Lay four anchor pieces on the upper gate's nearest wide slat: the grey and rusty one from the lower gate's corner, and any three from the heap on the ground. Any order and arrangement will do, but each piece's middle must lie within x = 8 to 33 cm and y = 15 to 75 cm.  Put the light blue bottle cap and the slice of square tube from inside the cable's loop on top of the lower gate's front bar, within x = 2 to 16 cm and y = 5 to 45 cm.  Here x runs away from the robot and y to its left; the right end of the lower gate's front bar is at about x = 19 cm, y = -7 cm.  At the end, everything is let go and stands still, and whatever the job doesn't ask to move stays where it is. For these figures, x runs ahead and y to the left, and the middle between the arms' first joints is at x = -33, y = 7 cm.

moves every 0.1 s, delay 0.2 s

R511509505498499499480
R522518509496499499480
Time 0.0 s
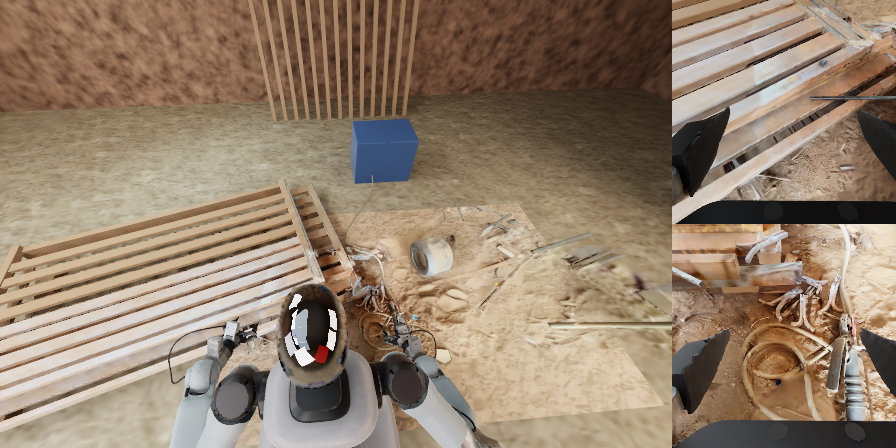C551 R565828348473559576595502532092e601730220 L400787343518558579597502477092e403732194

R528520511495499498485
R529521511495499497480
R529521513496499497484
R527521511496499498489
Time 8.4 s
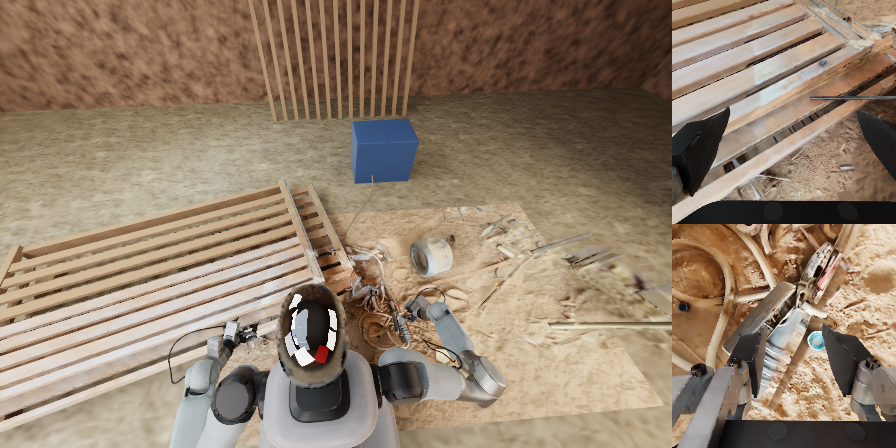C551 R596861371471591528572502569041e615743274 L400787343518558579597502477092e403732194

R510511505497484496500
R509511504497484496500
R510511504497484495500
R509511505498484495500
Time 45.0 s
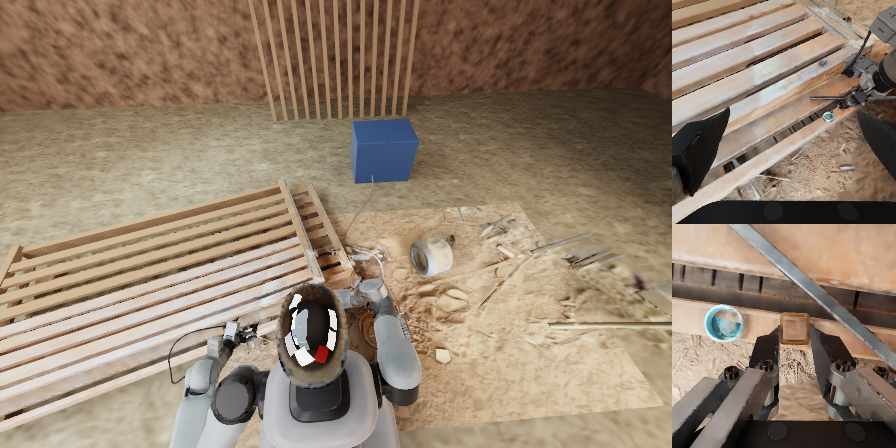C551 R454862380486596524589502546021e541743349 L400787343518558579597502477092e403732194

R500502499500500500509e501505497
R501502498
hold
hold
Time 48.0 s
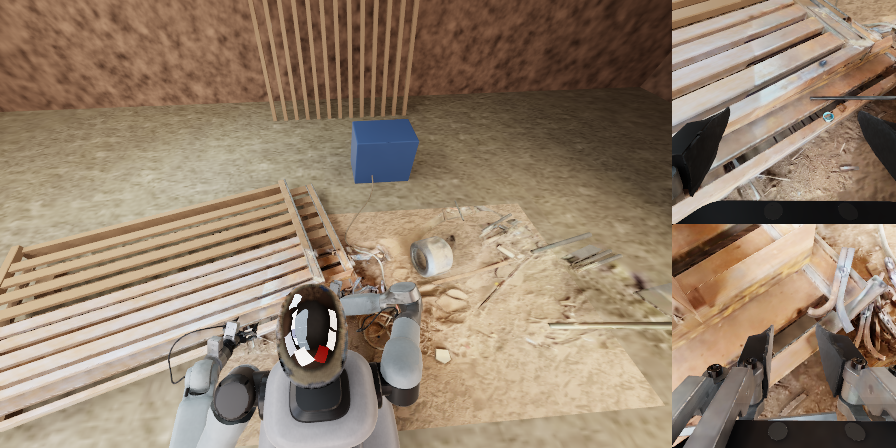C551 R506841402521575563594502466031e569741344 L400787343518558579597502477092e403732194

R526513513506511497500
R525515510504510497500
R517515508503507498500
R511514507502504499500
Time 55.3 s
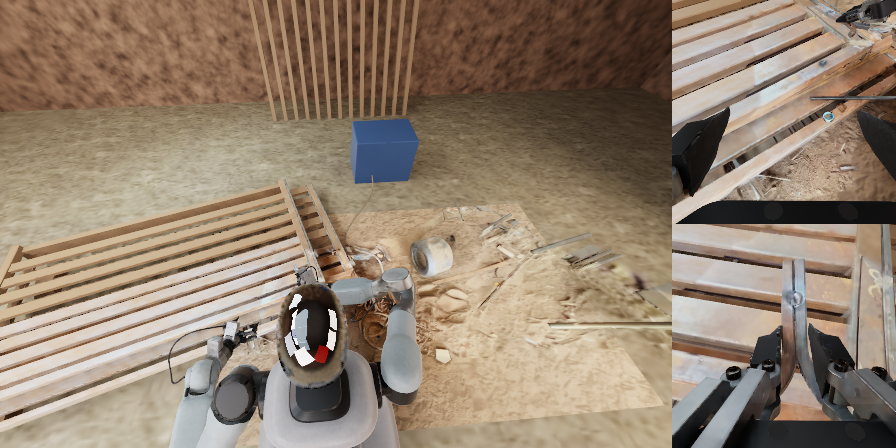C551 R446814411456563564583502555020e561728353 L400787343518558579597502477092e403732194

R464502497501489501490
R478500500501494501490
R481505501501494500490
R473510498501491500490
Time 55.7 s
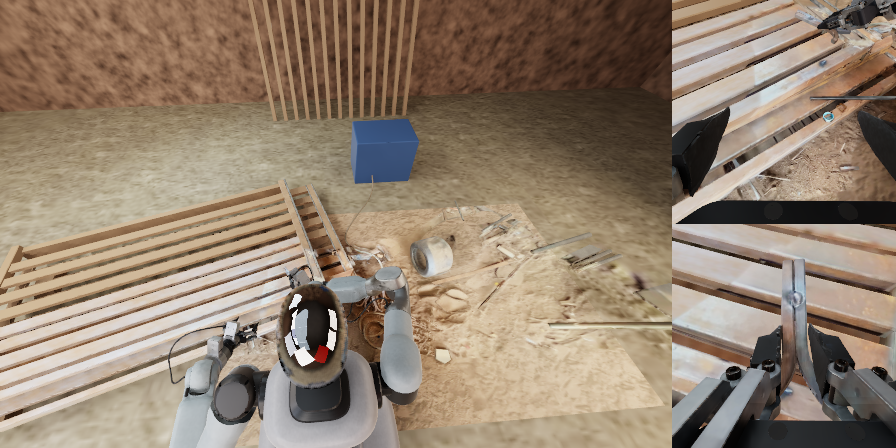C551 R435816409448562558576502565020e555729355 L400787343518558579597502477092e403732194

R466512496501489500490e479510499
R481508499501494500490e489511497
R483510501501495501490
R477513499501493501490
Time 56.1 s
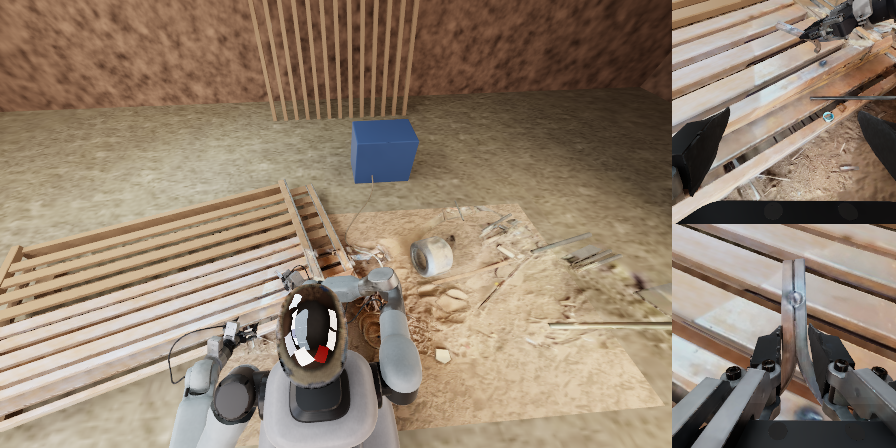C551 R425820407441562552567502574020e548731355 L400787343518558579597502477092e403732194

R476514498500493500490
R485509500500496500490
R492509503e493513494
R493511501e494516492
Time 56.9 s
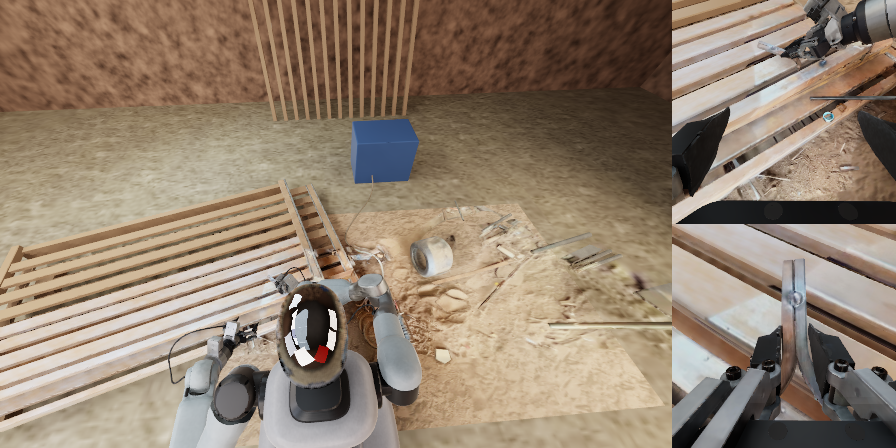C551 R415830406436561546559501581020e539738351 L400787343518558579597502477092e403732194

R497503500e500510494
R498504501e501512493
R499506500
R500504502
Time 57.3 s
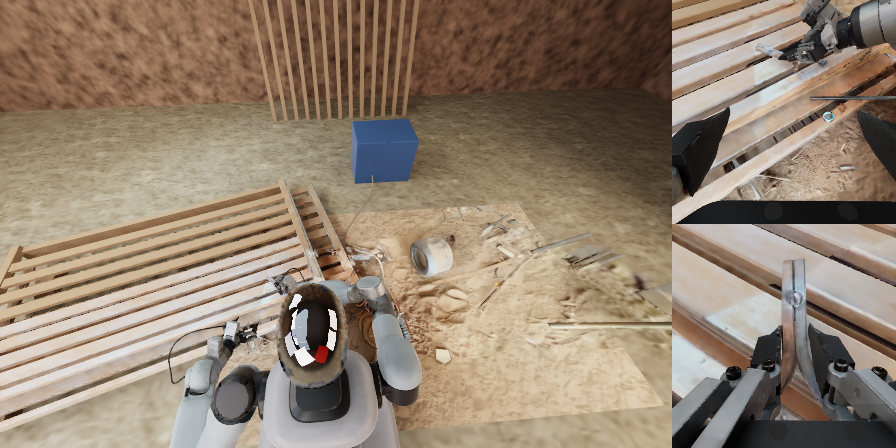C551 R413832406435561546559501581020e538741350 L400787343518558579597502477092e403732194

R498500501500500500514
R498498500500500501512
R498497500500500501510
hold
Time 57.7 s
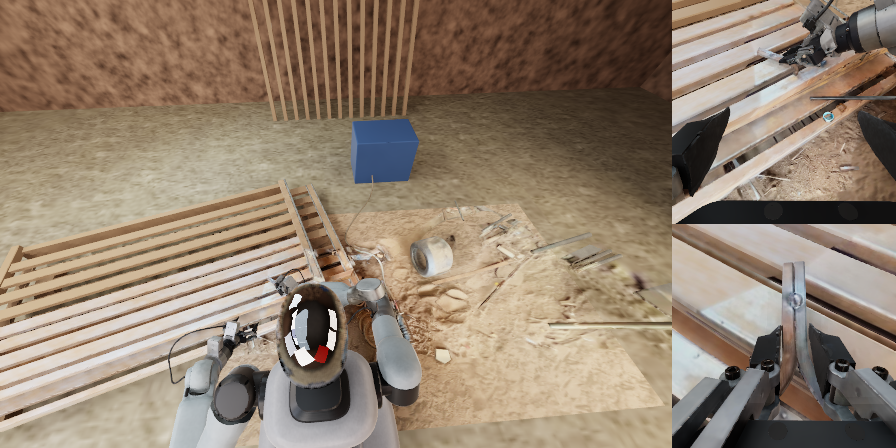C551 R414834406436561546559501581028e538742349 L400787343518558579597502477092e403732194

hold
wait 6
R510481496
R520463492500502500500
R528467491501503500500
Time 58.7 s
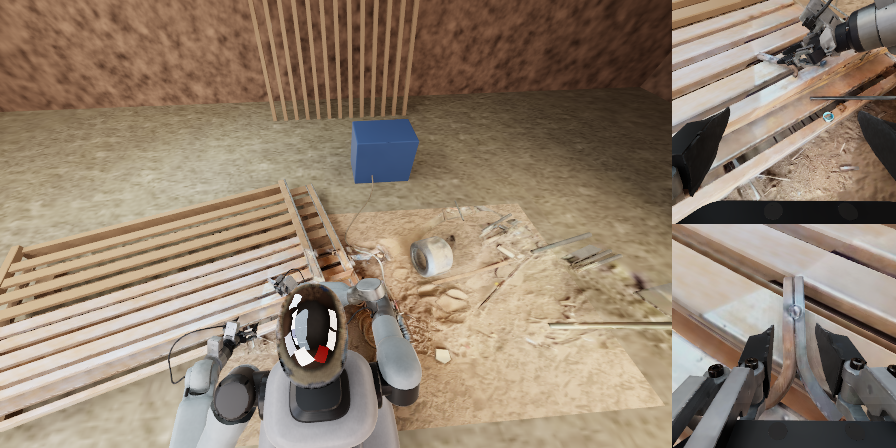C551 R415831405436561546559502581031e541741350 L400787343518558579597502477092e403732194

R528482486500503500500
R532493486499503499500
R519495492
R521498494500502500500e520503494
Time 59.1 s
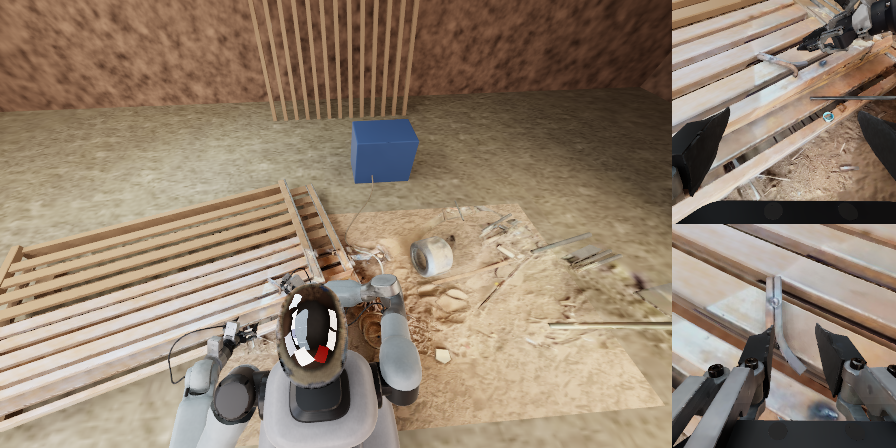C551 R428822402439562550564501577031e555738350 L400787343518558579597502477092e403732194

R530500493500504500500e526504491
R538504491499505499500
R520501493
R519504494500503500500
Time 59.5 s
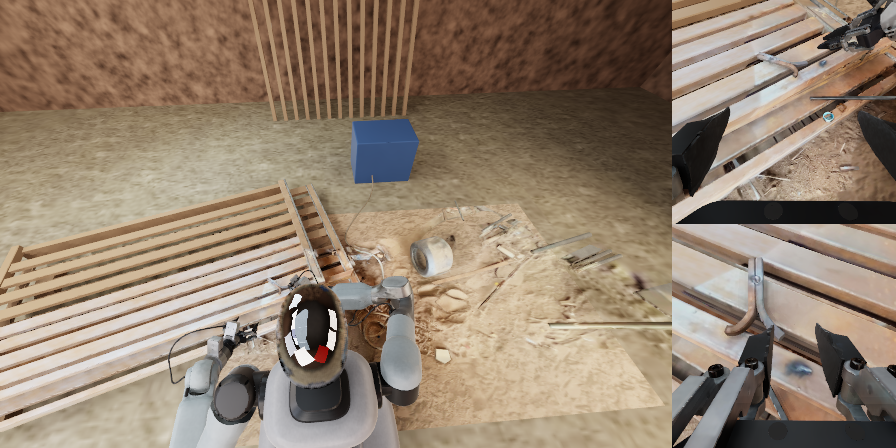C551 R439822401442562552567501574031e564738348 L400787343518558579597502477092e403732194

R528507494500504500500
R537511493499505499500
R523507495
R521508495499502500500
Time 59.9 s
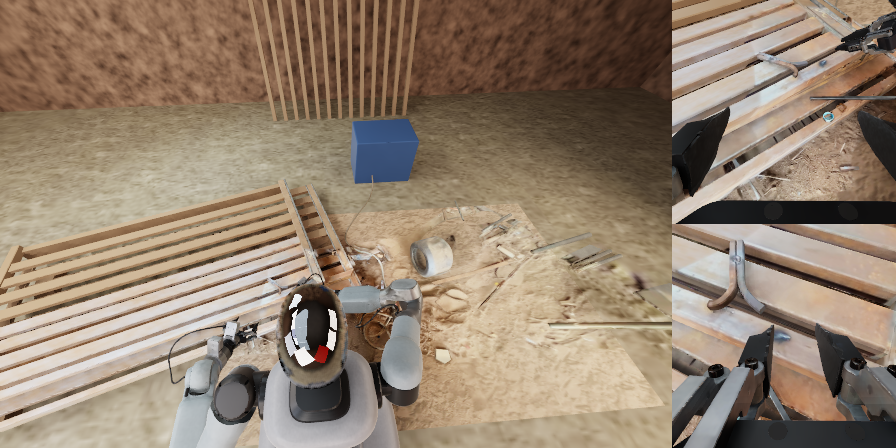C551 R450823399445562555571501570031e572738345 L400787343518558579597502477092e403732194

R528510495500503500500
R537515495500505499500
R522510495499503499500
R521510495499502499500
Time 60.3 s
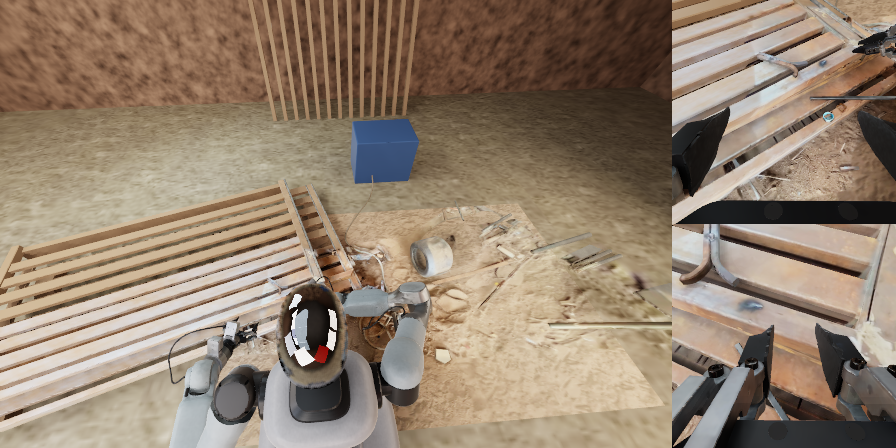C551 R461827398447562558575501566031e580737341 L400787343518558579597502477092e403732194

R528511496500503500500
R536516495499505499500
R521511495499503499500
R520509496500503500500
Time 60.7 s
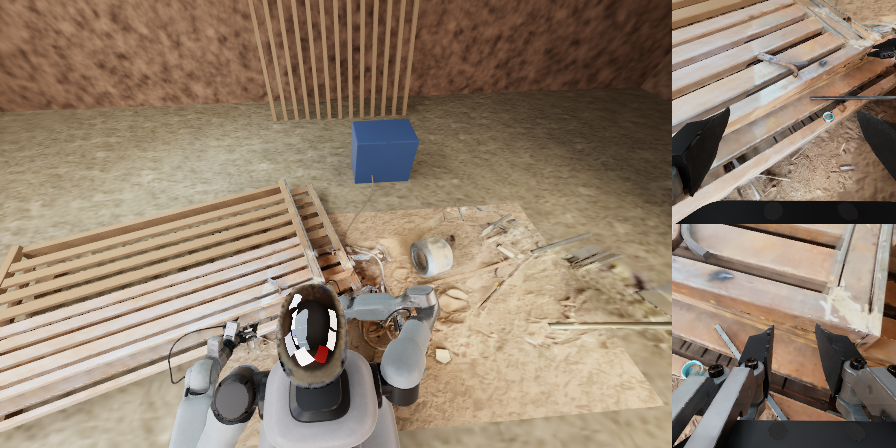C551 R472831397451563560578501563031e586737337 L400787343518558579597502477092e403732194

R528511496500504500500
R538517495499505499500e516494491
R522510496e509495496
R522510497499502499500
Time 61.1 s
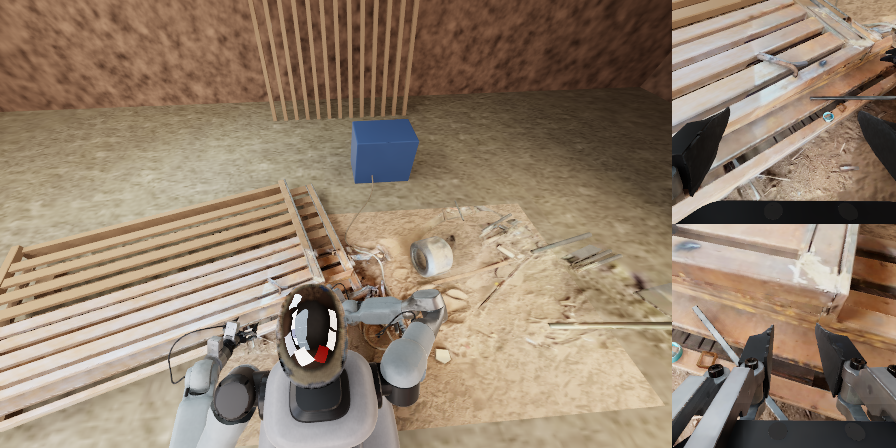C551 R482835395454563562581502558031e591737334 L400787343518558579597502477092e403732194

R528510498500503500500
R537516496500505499500
R523512495499503499500
R522512497499503499500
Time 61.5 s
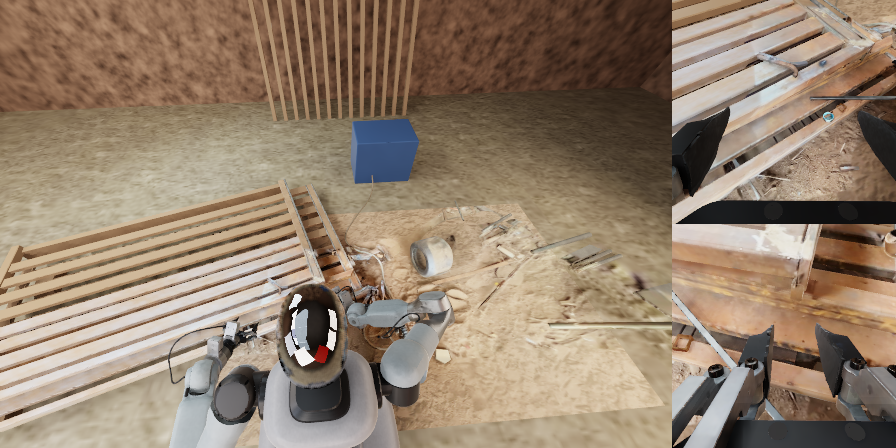C551 R492839395457563564584502555031e596735331 L400787343518558579597502477092e403732194

R528513498500504500500
R537518497499505499500
R524513497499503499500
R522512499500503499500
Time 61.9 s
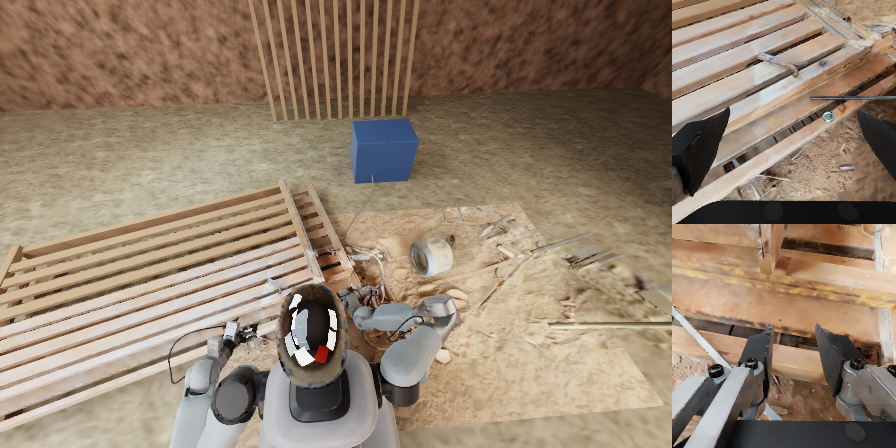C551 R503843394460564566586502550031e599735327 L400787343518558579597502477092e403732194

R527515499500503499500
R537521498499504499500
R524514498499503499500
R523514499499503499500
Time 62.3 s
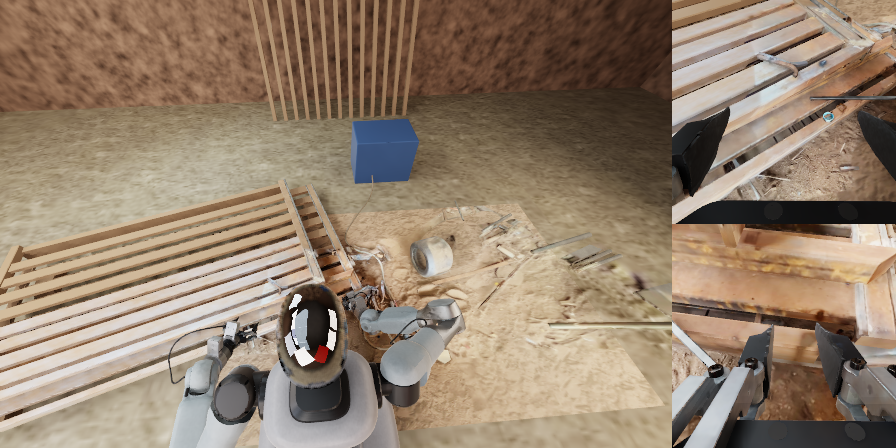C551 R513848394463564568589502546031e602735324 L400787343518558579597502477092e403732194

R527516500500504500500
R537521500500505499500
R524515499499503499500
R523515499499503499500e500500500
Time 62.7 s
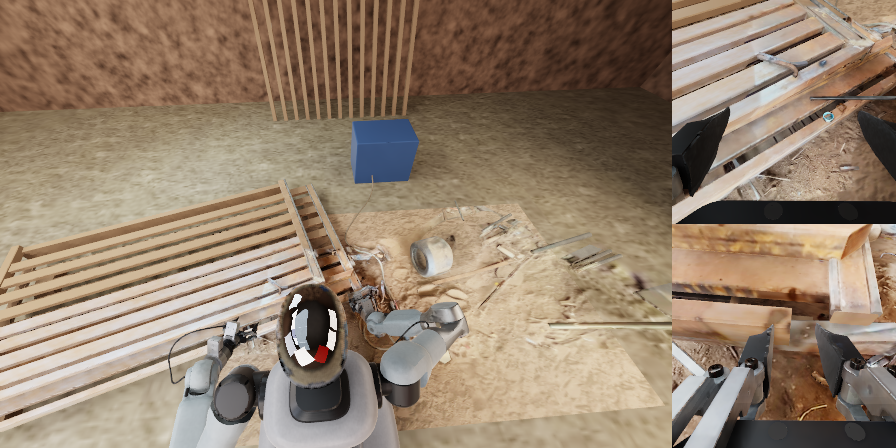C551 R523854394467564569591502542031e604736321 L400787343518558579597502477092e403732194

R527517500500504499500
R534521500500505498500
R521514500499503499500
R522515500499503499500
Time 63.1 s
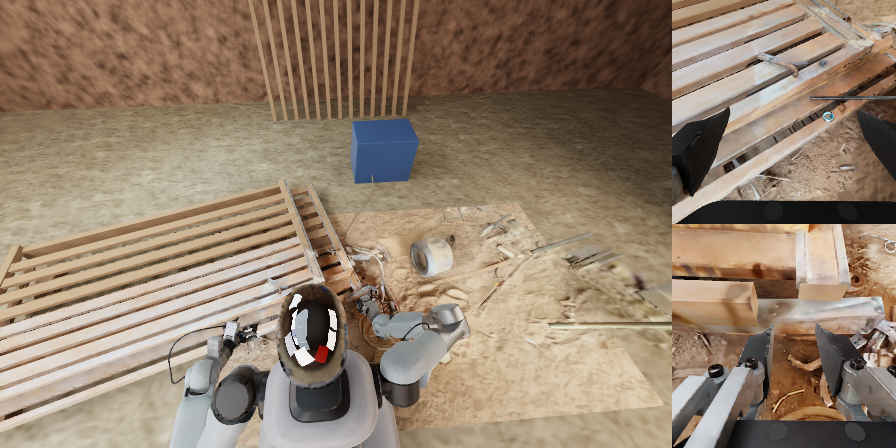C551 R533860394471565571593502536031e604736320 L400787343518558579597502477092e403732194

R527517501500504500500
R534521500499504499500
R522514500
R522513502500503499500
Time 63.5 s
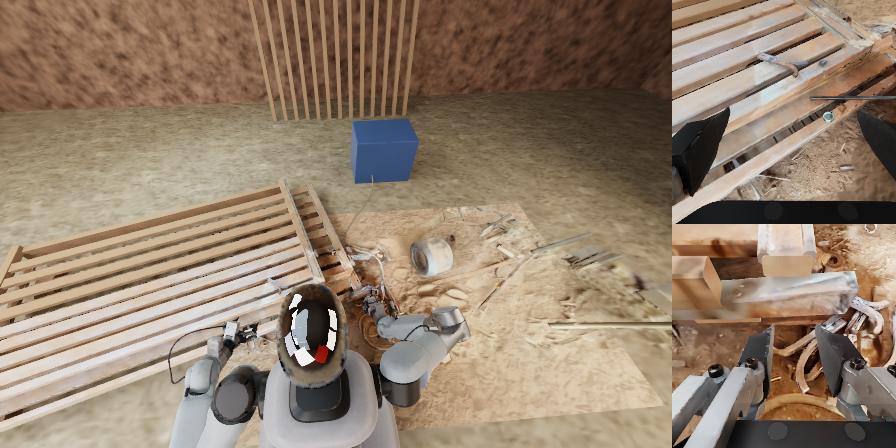C551 R543866394474566571595502532031e604738318 L400787343518558579597502477092e403732194

R527517501500504500500
R531520499500504499500
R523513500500503499500
R512514502
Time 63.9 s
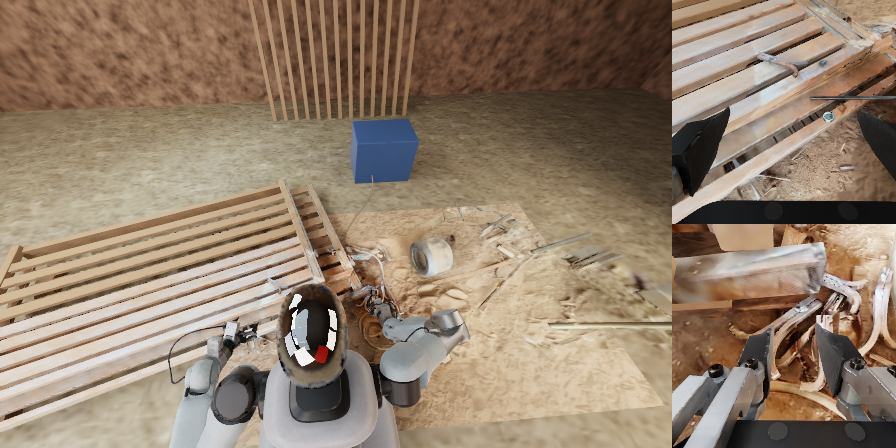C551 R553872394478566572596502528031e604741316 L400787343518558579597502477092e403732194

R508515505500502500500
R508516504
R507512503
R506510502
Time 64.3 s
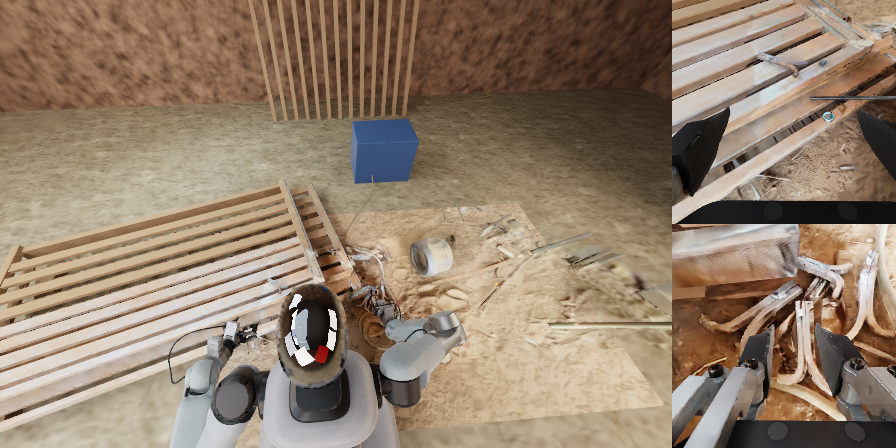C551 R557877395480566572597502525031e602744316 L400787343518558579597502477092e403732194

R505508502
R503508501
R503508501500501499500
R503507501
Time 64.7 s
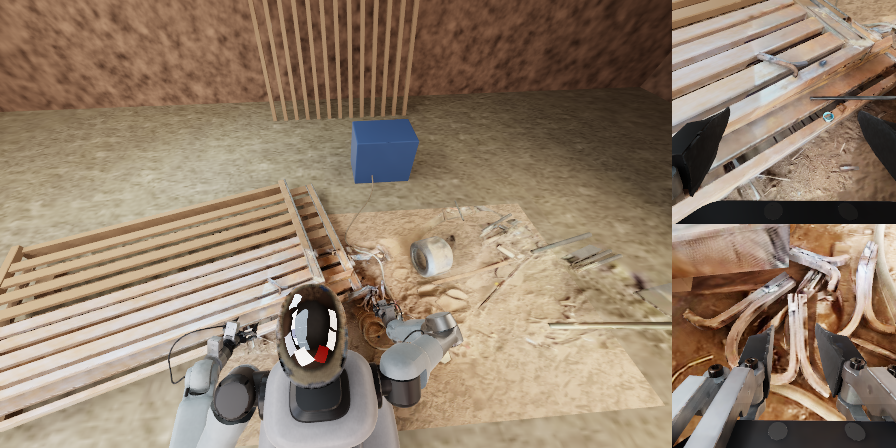C551 R558881396480566572597502525031e600746316 L400787343518558579597502477092e403732194

R504507501
R503505501
R501502500
hold
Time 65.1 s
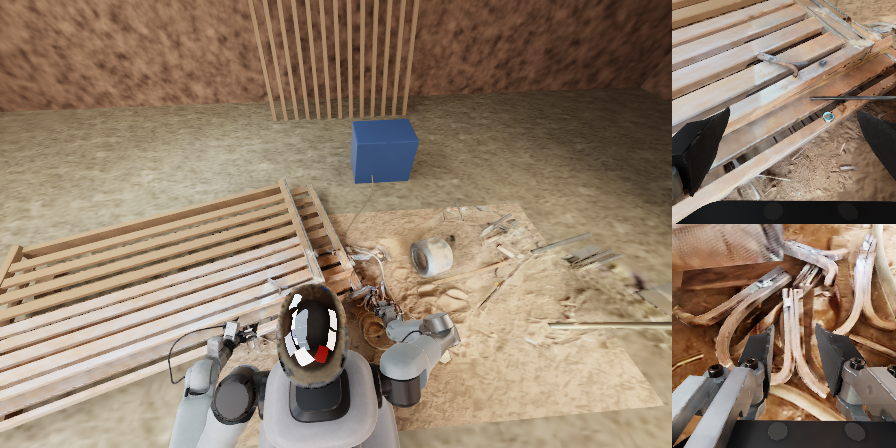C551 R560883397481566572597501524031e598748316 L400787343518558579597502477092e403732194

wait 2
R498507506
R497512511
R498510509
R501509507
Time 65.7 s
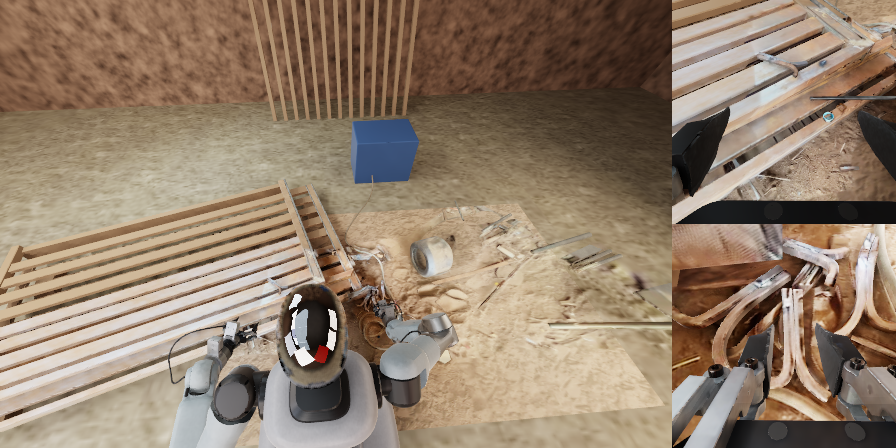C551 R558885399481566572597502525031e596750317 L400787343518558579597502477092e403732194

R501509507
R499508507
R501507505
R501506503
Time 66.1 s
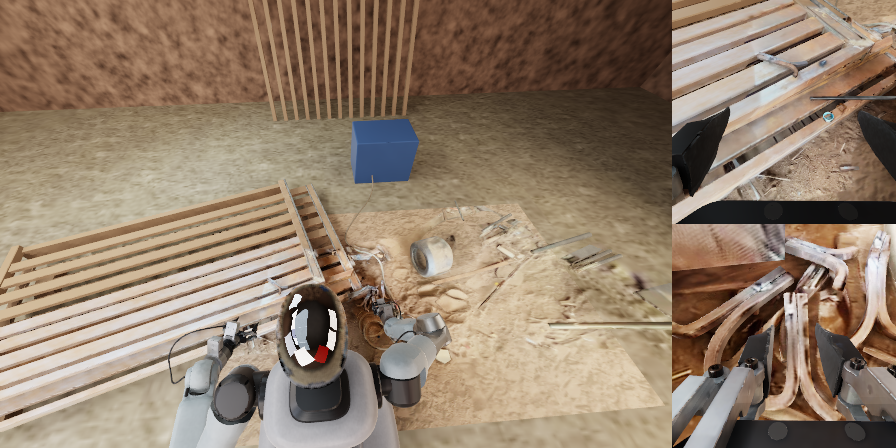C551 R558888402481566572597501524031e592753318 L400787343518558579597502477092e403732194

R501506503
R500506504
R500506504
R500504503
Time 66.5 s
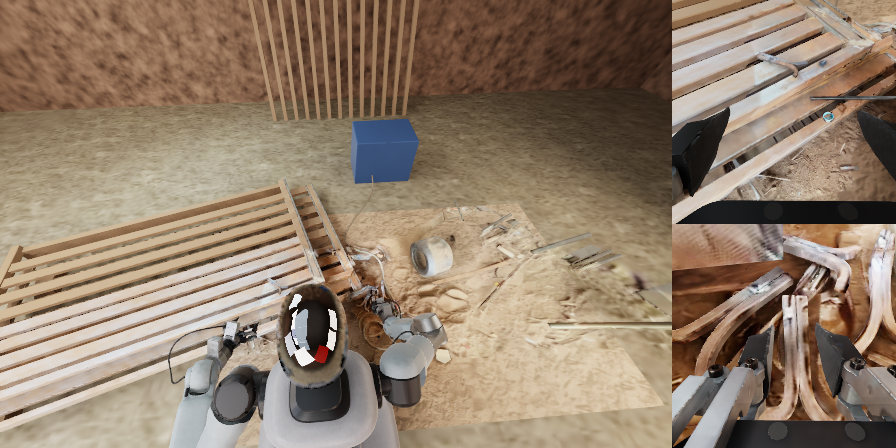C551 R557890404481566573597501524031e590755318 L400787343518558579597502477092e403732194

R501502501500500500469
R501502500500500500469
R501502499500500500479
R500502499499500500481
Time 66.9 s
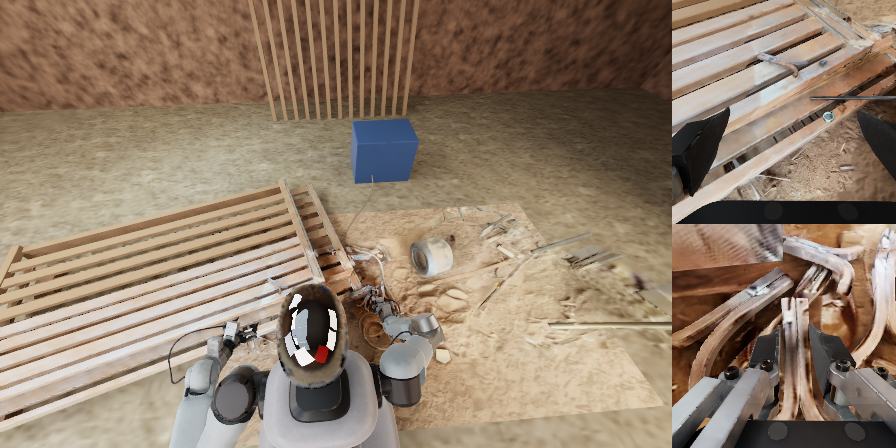C551 R557891405481566573597501525020e588756318 L400787343518558579597502477092e403732194

R500502499499500500481
R500502499499500500481
R500502499
R500502498
R500502498
R500502499
R500502499
R500502498
R500501498
R500501499
R500502499
R500502499
R498479497
R496457495
R486447492500498501490
